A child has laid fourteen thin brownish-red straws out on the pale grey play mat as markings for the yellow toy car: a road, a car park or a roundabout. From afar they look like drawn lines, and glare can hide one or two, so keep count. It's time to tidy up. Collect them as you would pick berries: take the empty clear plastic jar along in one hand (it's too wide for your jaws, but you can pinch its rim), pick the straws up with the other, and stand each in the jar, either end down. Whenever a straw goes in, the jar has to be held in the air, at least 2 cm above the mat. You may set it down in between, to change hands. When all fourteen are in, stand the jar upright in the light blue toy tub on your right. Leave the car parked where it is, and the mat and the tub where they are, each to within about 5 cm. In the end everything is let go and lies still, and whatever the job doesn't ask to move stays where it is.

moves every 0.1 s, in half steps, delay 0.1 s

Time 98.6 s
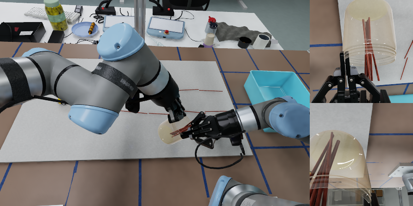C552 R536638326414550494506499400004 L533615334552585513492489599018

hold
hold
hold
hold
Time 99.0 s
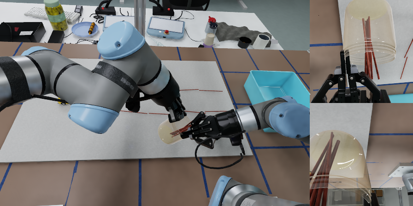C552 R536638326414550494506499400004 L533614334552585514492489599018

hold
L490524523499500507500
L463580580498500527500
L421660651495502552500
L423650639495502547500
L382708677490508565500
L403662632491508551500
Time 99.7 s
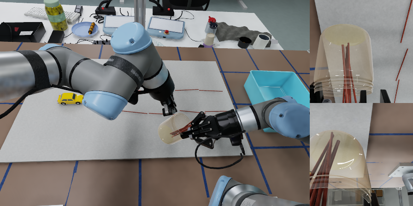C552 R536638326414550494506499400004 L527628347538591513494489599018

L369702650484514562500
L395654609487510548500
L375674611482514552500
L386652592484514545500
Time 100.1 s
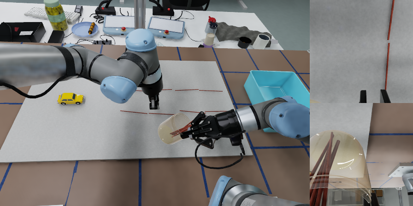C552 R536638326414550494506499400004 L514649364517598507501493600018

L412614566486510534500
L441576541489508522500
L465544521494504511500
L482524509496502506500
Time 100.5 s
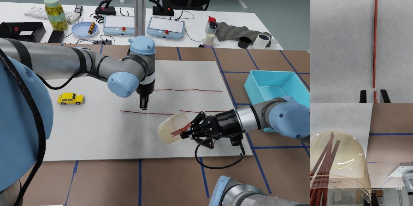C552 R536638326414550494506499400004 L504663373503600502506498600018

L491512504
L494508502
L496504500
hold
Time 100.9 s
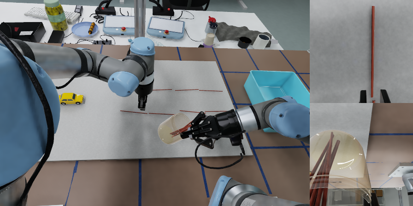C552 R536638326414550494506499400004 L502665374500600500507500600018

hold
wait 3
L509520501
L520560502
L527582502
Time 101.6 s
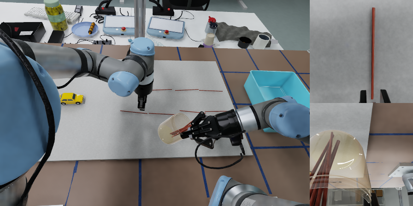C552 R536638326414550494506499400004 L502666374500600500507500600018

L526574500
L519554499
L512532497
L506516498
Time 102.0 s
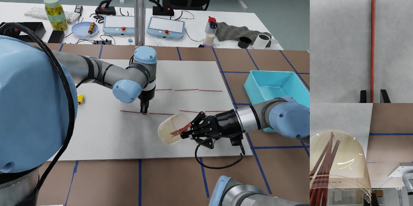C552 R536638326414550494506499400004 L504674374500600500507500600018

L504508498
L502504499
hold
hold
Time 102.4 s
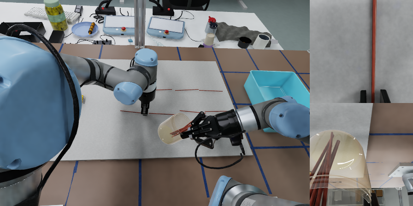C552 R536638326414550494506499400004 L505676374500600500507500600018

hold
hold
L500498500500500500483
L500500500500502500483
L500500500500500500483
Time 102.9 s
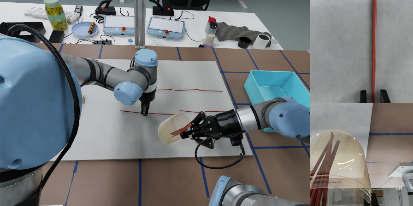C552 R536638326414550494506499400004 L505676374500600500507500600018

hold
L500500500500500500489
hold
L500488500
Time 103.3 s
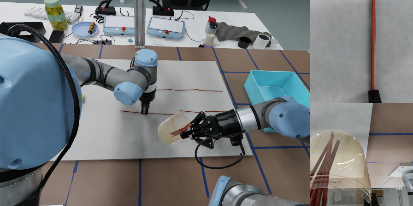C552 R536638326414550494506499400004 L505676374500600500507500600002

L500478500
L500466500
L501456502
L502452504
L502450504
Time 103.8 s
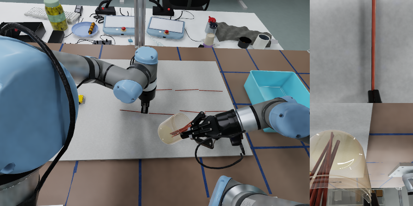C552 R536638326414550494506499400004 L505673374500600499507501600002

L502448504
L501448502
L501460502
L501470502
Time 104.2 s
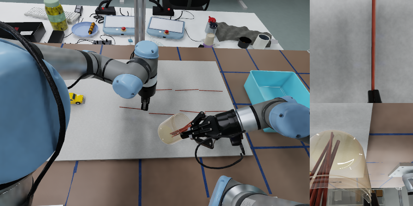C552 R536638326414550494506499400004 L505668374500600499507501600002

L501482502
L501488502
L501492502
L502494504
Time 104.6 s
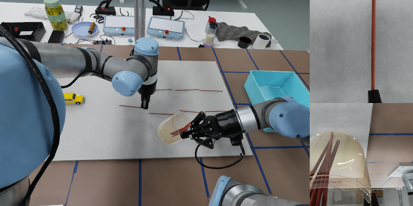C552 R536638326414550494506499400004 L505665374500600499507501600002

L502496504
hold
hold
hold
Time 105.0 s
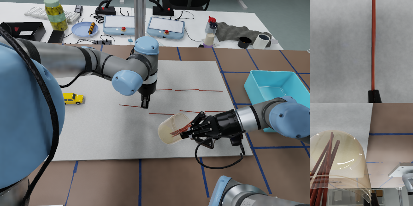C552 R536638326414550494506499400004 L505665374500600500507500600002

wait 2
L503500497
L510496492495504498498
L519490484489510494498
L532482472481516490498
L544472460472522485498
L557458449465526482498
L569444435458530476498
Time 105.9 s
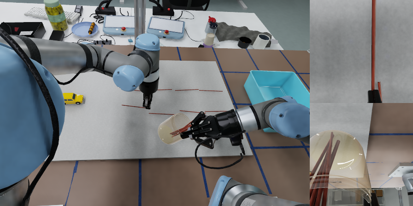C552 R536638326414550494506499400004 L508662372503600493513506599002

L578428425452534472498
L585410416447536465498
L591390409445536460498
L593370404445534455498
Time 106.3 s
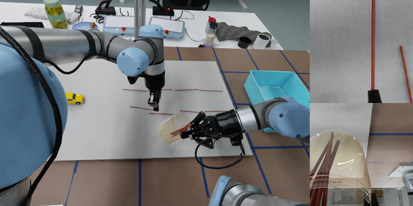C552 R536638326414550494506499400004 L517654363512596473528523593002

L596350403444530452498
L597332404444526447498
L597318409446520446498
L595308414450514445498
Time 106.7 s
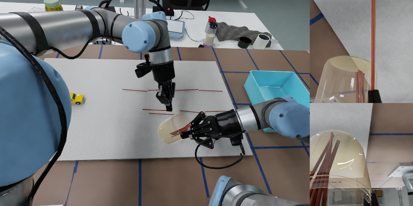C552 R536638326414550494506499400004 L529637352525583450546536581002

L591304422451510444498
L587302432457504446498
L581308443460500449498
L574316453463496452498
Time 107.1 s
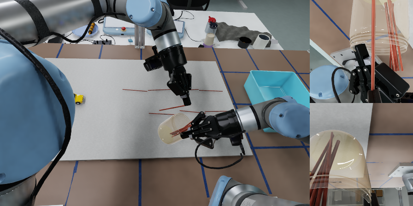C552 R536638326414550494506499400004 L539616343537566434557539572002

L567330462467492457498
L558350472474490463498
L548372480478490468498
L540398486484490476498
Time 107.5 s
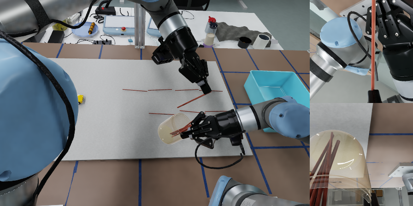C552 R536638326414550494506499400004 L547594337549547427564538567002

L529428491489494483498
L517456495492496490498
L510476498495498493498
L506490500
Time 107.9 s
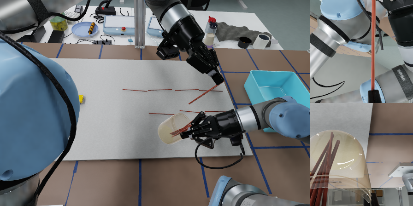C552 R536638326414550494506499400004 L552582335556537426565536567002

L503498501
hold
hold
hold
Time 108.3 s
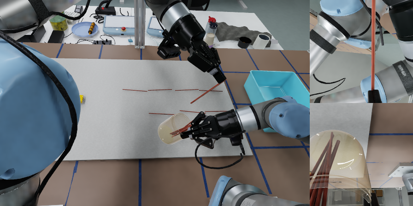C552 R536638326414550494506499400004 L552580335557536426565535567002

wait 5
L496520506499500498498
L484576515499500492498
L468650522500502483498
L448720521498502473498
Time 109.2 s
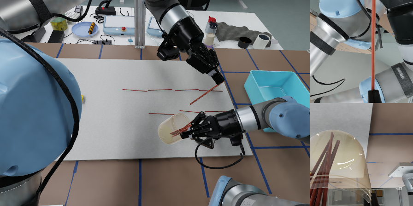C552 R536638326414550494506499400004 L552584336557535426566535567002

L432760508497500467498
L442712500498500473498
L440698485498498473498
L451652481500498478498
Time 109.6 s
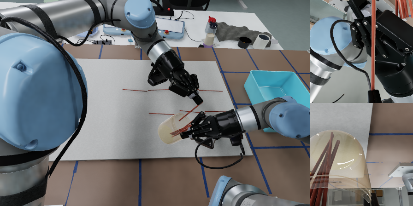C552 R536638326414550494506499400004 L545611338561527425570528566002

L463606483500498485498
L476566488501498491498
L486536493
L494518496
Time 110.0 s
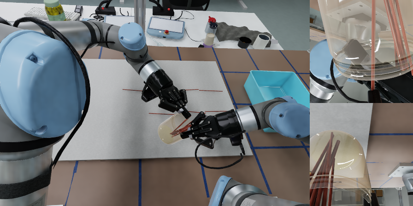C552 R536638326414550494506499400004 L541624337563523426571523567002

L497508497
L499504498
hold
hold
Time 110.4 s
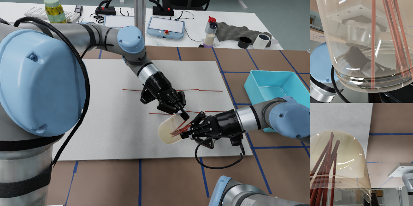C552 R536638326414550494506499400004 L540627336563522426571522567002

hold
hold
L494494507507496512516
L489488515517490526516
L483482522525484540516
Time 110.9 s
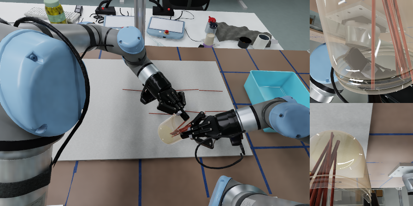C552 R536638326414550494506499400004 L540627336563523426571522567002

L479476528530480548516
L476474531534476551511
L474474532534474553500
L480478525527480541500
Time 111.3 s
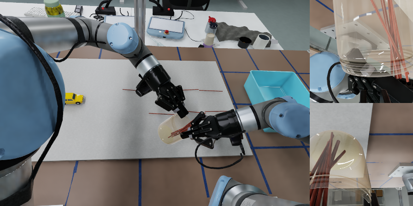C552 R536638326414550494506499400004 L537625339562543434561527575018

L486484519519486527500
L493490509510492515500
L498494505506496509500
L498496501
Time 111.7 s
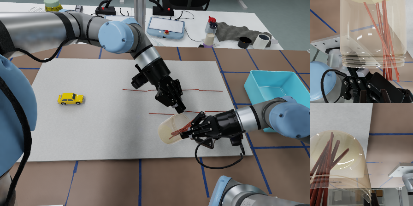C552 R536638326414550494506499400004 L535623342559557443552527581018

L500496500
hold
hold
hold
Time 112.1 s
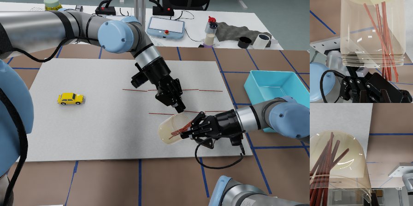C552 R536638326414550494506499400004 L535623342559559444550527582018

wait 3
L496508506501500502500
L486530525506500510500
L470564553512500525500
L450604594521498541500
L428638635530494559500
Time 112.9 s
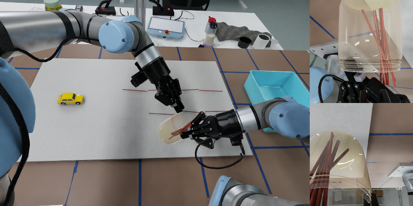C552 R536638326414550494506499400004 L534626344556562445550527582018

L407660676539486570500
L422630648532488558500
L411634674539480564500
L401630698544472566500
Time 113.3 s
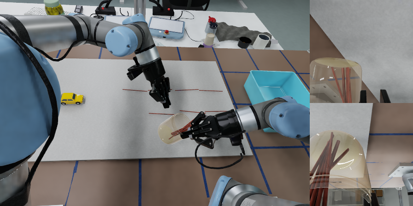C552 R536638326414550494506499400004 L525642361539581457540527587018

L419602662536476552500
L408600682544470555500
L404590688546464555500
L401582693550462553500
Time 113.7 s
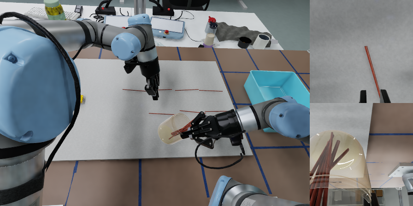C552 R536638326414550494506499400004 L514655382521594474525520595018

L408568678547462546500
L425550640538468536500
L450532594525478524500
L469520556514486514500
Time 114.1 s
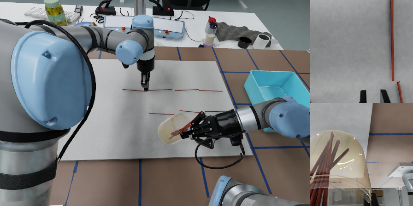C552 R536638326414550494506499400004 L504664403504600495508505600018

L482512531507492508500
L492508516503496503500
L495506509
L496504506
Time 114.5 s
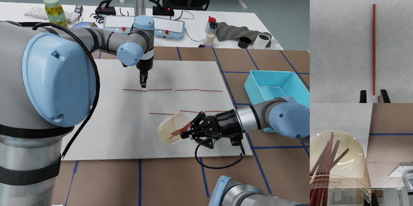C552 R536638326414550494506499400004 L501665408500600500504500600018

L497504503
hold
hold
hold
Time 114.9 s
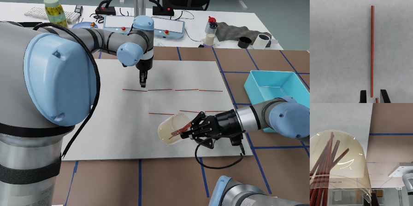C552 R536638326414550494506499400004 L501666408500600500504500600018

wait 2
L502520499
L504560500
L505582502
L504574500
L504554498
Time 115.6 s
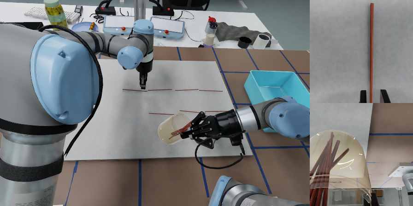C552 R536638326414550494506499400004 L501671409500600500504500600018

L503530497
L503516497
L503508497
L503504497
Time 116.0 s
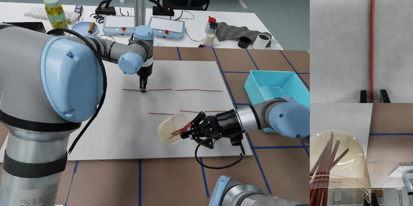C552 R536638326414550494506499400004 L501675409500600500504500600018

L501502497
hold
hold
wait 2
L500500500500500500483
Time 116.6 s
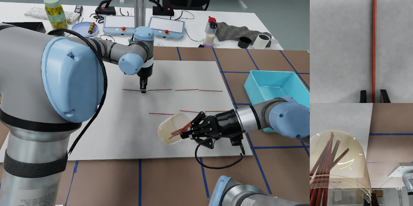C552 R536638326414550494506499400004 L501676408500600500504500600018

L500500500500500500483
L500500500500500500483
hold
L500500500500500500489
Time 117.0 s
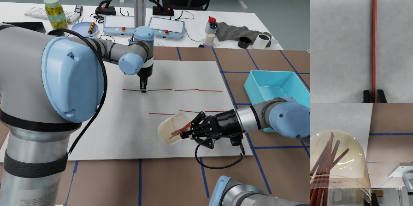C552 R536638326414550494506499400004 L501676408500600500504500600007

hold
L500488500
L500478500
L500478500
L501478502
